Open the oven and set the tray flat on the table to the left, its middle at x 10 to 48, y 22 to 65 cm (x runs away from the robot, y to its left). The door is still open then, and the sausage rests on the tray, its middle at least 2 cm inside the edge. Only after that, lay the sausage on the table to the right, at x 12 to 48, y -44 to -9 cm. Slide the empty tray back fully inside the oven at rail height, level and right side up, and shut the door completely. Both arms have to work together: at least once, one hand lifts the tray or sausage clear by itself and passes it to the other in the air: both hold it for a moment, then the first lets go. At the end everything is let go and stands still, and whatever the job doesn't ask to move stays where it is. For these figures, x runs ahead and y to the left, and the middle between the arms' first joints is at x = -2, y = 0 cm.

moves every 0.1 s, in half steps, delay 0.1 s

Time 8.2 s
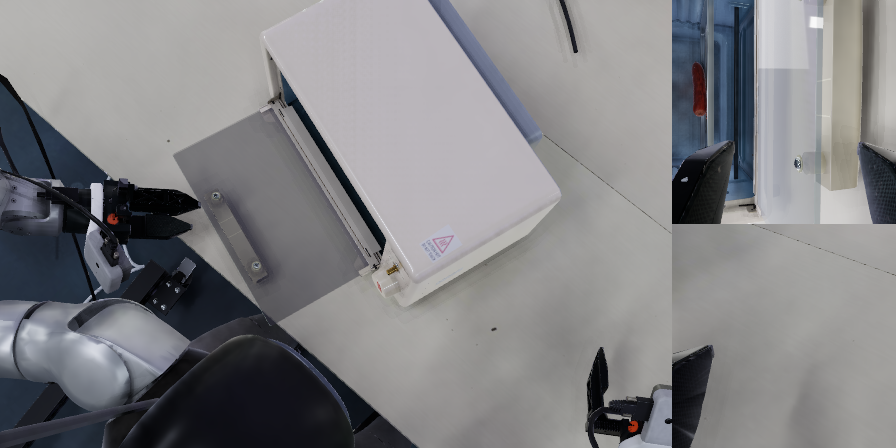C575 R586710271519535592598492482082e540699203 L466714306594535506467592481050e413675276

L580434512489514497491
L558458511490506496491
L538474514493500496491
L528484509494500500491
L521488508494500500491
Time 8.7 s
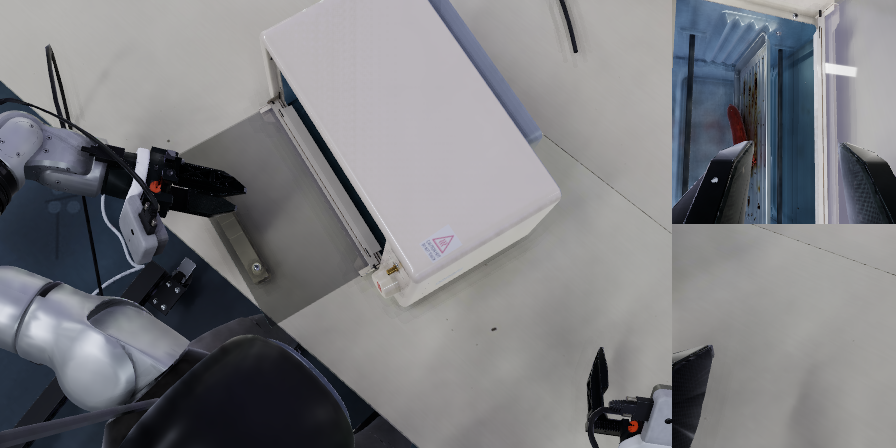C575 R586710271519535592598492482082e540699203 L479702307593535493464591479034e416664287

L517490506496502498492
L515490507499500499495
L513494507497500500500
L514492509
L513492507499500499500
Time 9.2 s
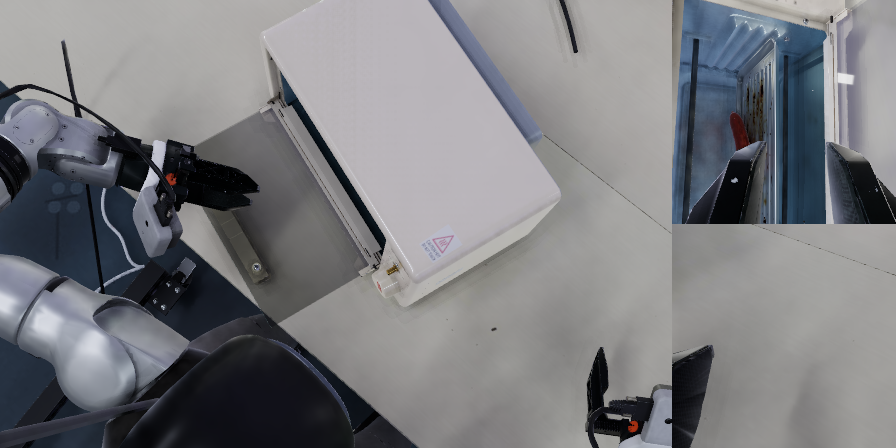C575 R586710271519535592598492482082e540699203 L483700308593536489462590478025e418661290

L507494507
L503498506
L500498506
L500498506
L500498506
L501498504
hold
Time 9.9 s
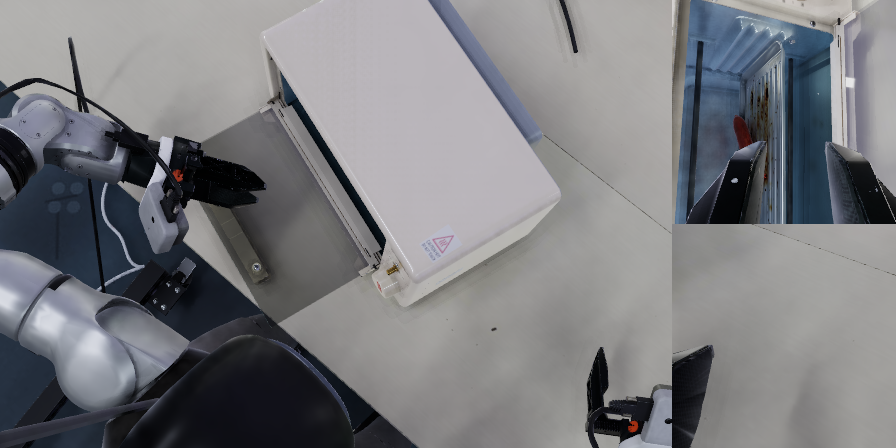C575 R586710271519535592598492482082e540699203 L484700308593536489462590478025e419660291

hold
hold
hold
Le492526491
Le485554484
Le485574478
